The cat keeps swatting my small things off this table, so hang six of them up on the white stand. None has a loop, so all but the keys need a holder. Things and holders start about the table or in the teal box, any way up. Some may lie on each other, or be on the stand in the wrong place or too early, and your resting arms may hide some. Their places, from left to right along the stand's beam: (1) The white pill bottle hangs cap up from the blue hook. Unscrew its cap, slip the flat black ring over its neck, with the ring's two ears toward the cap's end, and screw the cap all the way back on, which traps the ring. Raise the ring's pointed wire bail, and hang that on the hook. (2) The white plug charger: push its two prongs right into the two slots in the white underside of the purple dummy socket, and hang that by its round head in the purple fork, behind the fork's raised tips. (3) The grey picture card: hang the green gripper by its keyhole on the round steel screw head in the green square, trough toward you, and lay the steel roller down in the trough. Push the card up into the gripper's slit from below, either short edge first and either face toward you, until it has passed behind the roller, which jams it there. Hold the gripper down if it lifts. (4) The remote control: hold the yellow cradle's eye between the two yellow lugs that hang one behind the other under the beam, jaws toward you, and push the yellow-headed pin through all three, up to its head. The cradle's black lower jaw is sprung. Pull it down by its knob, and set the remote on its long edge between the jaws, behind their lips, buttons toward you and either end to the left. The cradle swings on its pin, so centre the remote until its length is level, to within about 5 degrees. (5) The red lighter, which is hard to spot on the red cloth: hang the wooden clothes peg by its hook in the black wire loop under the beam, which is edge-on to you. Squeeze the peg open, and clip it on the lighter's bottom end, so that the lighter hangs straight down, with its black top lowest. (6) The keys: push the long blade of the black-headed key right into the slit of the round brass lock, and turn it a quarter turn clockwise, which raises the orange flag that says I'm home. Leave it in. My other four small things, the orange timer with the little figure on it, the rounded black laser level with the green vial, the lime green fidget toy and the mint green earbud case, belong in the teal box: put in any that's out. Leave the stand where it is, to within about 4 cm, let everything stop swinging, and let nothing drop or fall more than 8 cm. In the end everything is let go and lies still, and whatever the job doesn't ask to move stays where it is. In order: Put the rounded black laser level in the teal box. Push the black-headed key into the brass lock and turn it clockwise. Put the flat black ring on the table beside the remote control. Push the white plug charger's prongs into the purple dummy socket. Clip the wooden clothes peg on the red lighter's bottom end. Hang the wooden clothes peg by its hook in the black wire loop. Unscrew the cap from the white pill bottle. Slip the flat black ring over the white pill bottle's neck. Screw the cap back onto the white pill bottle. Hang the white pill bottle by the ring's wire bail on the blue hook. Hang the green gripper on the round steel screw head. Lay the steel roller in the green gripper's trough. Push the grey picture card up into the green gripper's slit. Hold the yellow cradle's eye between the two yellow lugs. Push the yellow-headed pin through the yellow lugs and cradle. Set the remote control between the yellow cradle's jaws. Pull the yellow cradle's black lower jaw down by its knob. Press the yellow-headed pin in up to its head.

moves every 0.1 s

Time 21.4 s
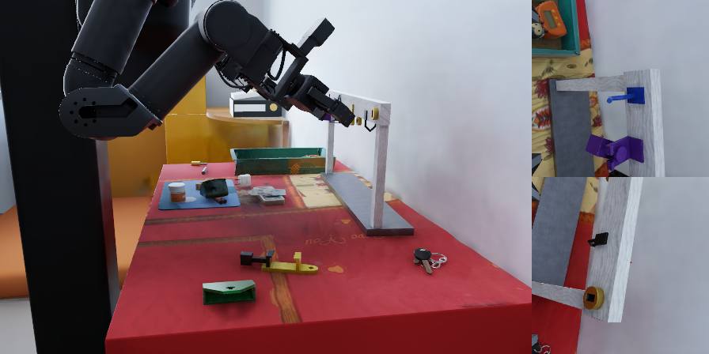C514 R540528472577560522529499404107e428520438 L522531581579562499500499400107e407521582

R495500486499495500500 L491501509500505501500
R491500472498490500500 L481502519501510503500
R489502460495490501500 L476503528503510504500
R488504460495490502500 L477502527502510503500
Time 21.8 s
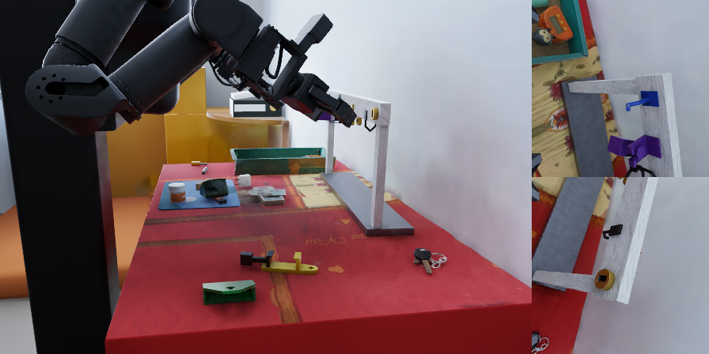C514 R536528462573560532543497410107e423513426 L516532586576564488485499401107e399515592

R488503461495490501500e477463456 L476503527502510503500e467463539
R487504461495491501500e477460460 L475505528502510504500e468459536
R486505460495490502500 L474506529503510505500
R487505461496490502500 L475505528503510504500
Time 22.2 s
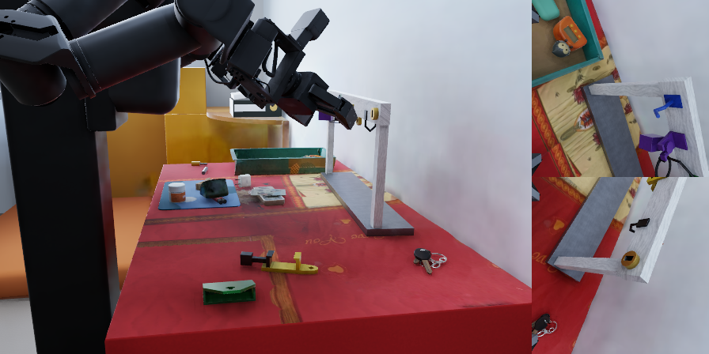C514 R532527448567562541557493418107e414499412 L506532596571567477469500405107e388500605

R488504460496490502500 L475505527502510504500
R487504461496490502500 L475506527502510505500
R488503461495490501500 L476505527502510504500
R488504462496490501500 L476504526502510504500
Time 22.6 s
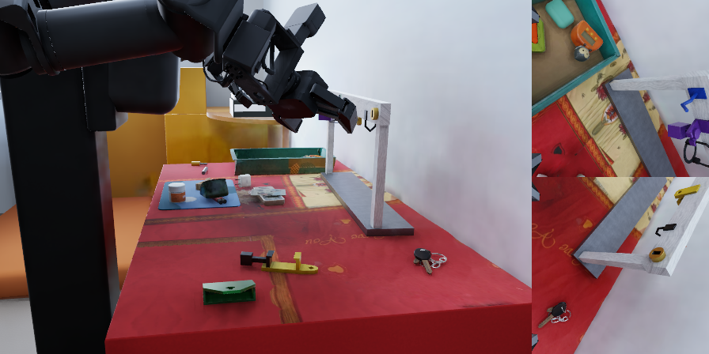C514 R527528434559565549570490429107e410488406 L497533606563570467454500411107e381488610

R488503462496490501500 L475505526502510504500
R488503461496490501500 L476504526502511504500
R489502462496490501500 L475504527501510504500
R489502462496491502500 L476503527501510504500
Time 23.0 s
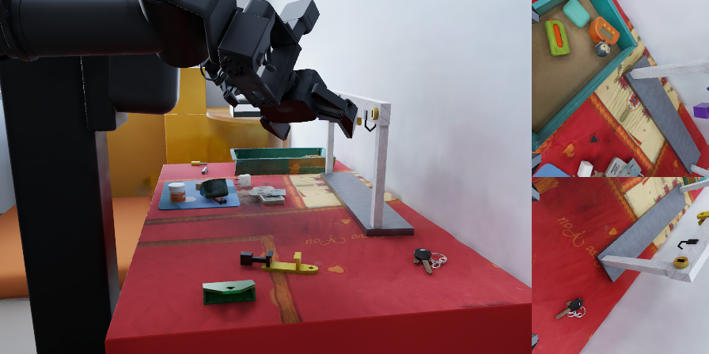C514 R522528420549568554581487442107e410482402 L487534615553574458440498420107e378480613

R489502462497490501500 L476504527502510504500
R489502462497490501500 L477503526502511503500
R489502462496490501500 L477503525501511503500
R490501463496490501500 L477503526501510504500
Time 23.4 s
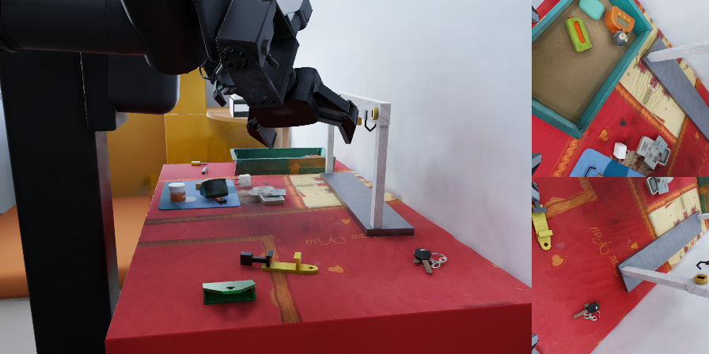C514 R517529406539571559589486457107e414479398 L478535625542576451427496432107e379476616

R490501463497490501500 L477503526502510504500
R491500463497490500500 L477503526502510503500
R491500463497490500500 L477503525501510503500
R492500466497491500500 L479503524501509503500
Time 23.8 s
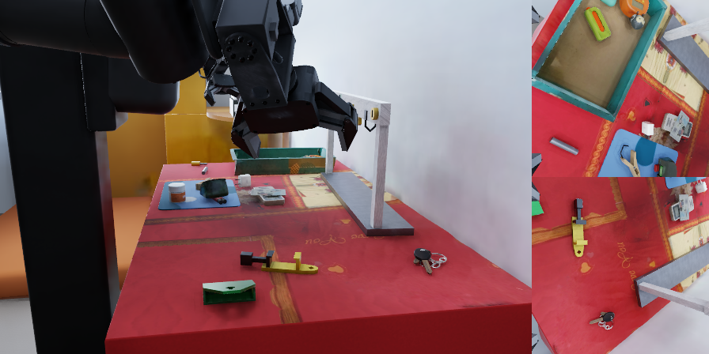C514 R512529391528574561595486473107e421478394 L468536634530579447417494444107e381473619

R496500478498495500500 L487502516501506502500
R497500483499496500500 L490501513501505502500
R496500484499494500500 L489501512501506502500
R497500484499495500500e513487490 L490501512501505501500
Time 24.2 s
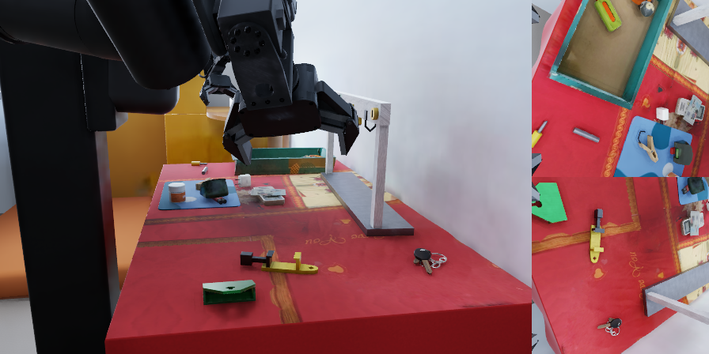C514 R510529384524575562597485482107e426477391 L463536640524580445413493451107e383472622

R498500487499497500500e511484491 L492501510500503501500
R494503488498497502500 L494501508500503501500
R495502491 L495501506e504490507
R498500493500498500500 L496501504500502501500e503488507
